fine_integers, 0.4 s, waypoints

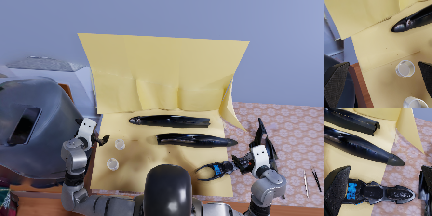R 231 -276 182, 73 32 -60, 39 -92 -2, 82. L 287 287 162, 66 -27 -70, -36 -93 1, 82. Camera -23 21 1053, 44 2 -90, 7 -100 1
23090,-27614,18166,-25956,-5122,-12898,8220,28689,28749,16249,27173,-4994,11381,8220

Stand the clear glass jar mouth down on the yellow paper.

23090,-27614,18166,-25956,-5122,-12898,8220,25626,26709,13631,28765,-8088,5110,8220
